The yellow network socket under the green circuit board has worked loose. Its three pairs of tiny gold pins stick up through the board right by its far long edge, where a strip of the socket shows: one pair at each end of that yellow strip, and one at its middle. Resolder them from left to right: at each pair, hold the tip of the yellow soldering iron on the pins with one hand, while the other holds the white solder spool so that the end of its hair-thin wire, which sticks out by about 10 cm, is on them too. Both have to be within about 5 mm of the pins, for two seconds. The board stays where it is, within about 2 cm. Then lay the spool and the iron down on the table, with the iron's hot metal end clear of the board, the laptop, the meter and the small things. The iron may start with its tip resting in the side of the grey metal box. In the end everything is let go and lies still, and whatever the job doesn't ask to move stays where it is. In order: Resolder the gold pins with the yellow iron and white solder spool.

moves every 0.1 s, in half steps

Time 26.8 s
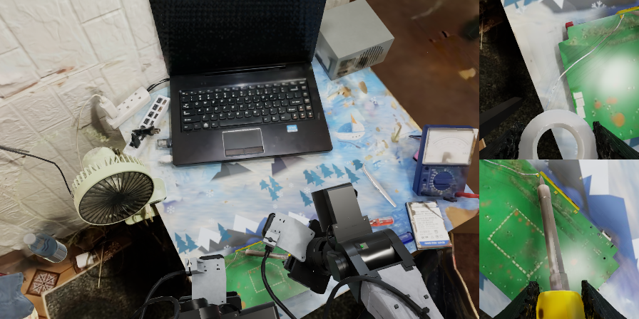C565 R522687288464592516540500592030 L488692269494593537599502512047

R498504498
hold
hold
R496500500
hold
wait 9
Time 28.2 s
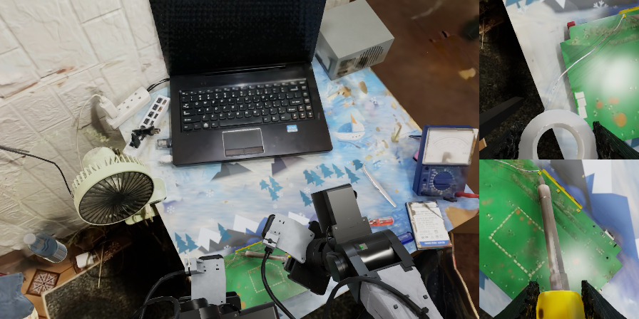C565 R522688288464592515540500592030 L488692269493593537599503512047

hold
hold
hold
hold
hold
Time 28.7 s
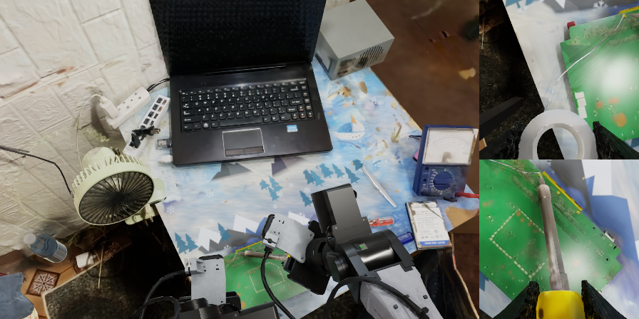C565 R522687288463592515540501592030 L488692269493593537599503512047

hold
hold
hold
hold
hold
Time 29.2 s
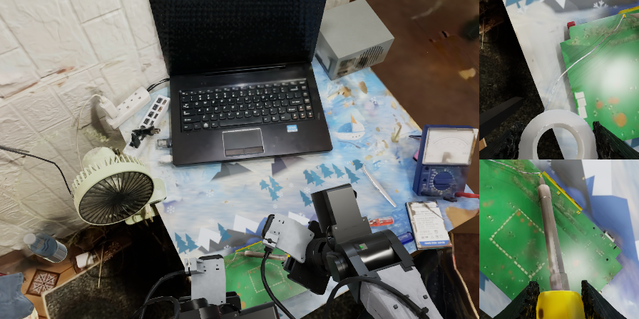C565 R522687288463592515540501592030 L488692269493593537599503512047

hold
hold
hold
hold
hold
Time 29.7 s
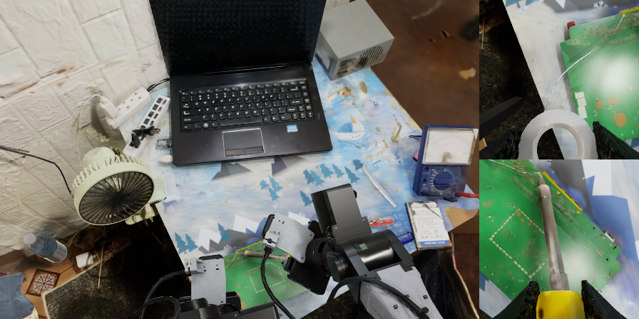C565 R522687288463592515540501592030 L488692269493593537599503512047

hold
hold
hold
hold
hold
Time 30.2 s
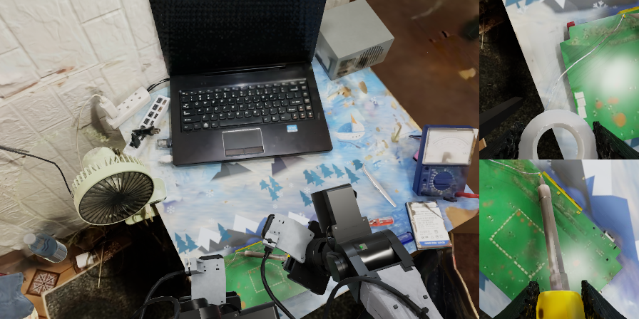C565 R522687288463592515540501592030 L488692269493593537599502512047

hold
R502492500504500500490 L518486505502500494490
R502484502508502501490 L537470513503500488490
R512482505510506503490 L549468517503500486490
R520484505510510503490 L549474517503500490490
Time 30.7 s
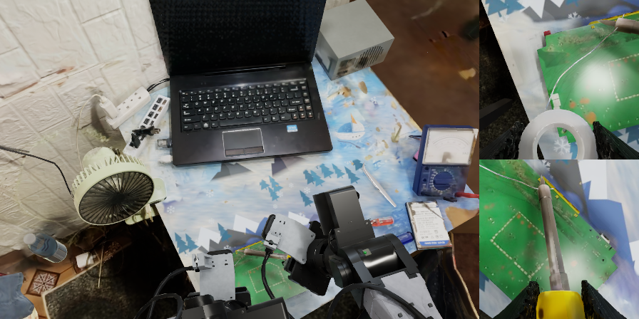C565 R522686288462591519540498592030 L494687271499592539599496512047

R520492505506510500490 L529490512
R524500506502512500490 L517504509500500502490
R528504506500514500490 L511512509498498506490
R528508504498514498490 L504518504497498508490
R520506503498510498490 L496518502497500508490
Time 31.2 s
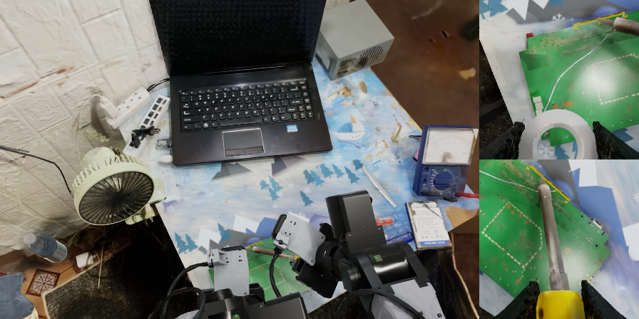C565 R526686288463590521545497589030 L497688272496592538599499512047

R514504503498506498490 L488516499498500506490
R512504503498506498490 L488514499
R512506503496506498490 L482518499498500506490
R510508501496506498490 L478520496497500508490
R510510501494506498490 L476522496497500508490
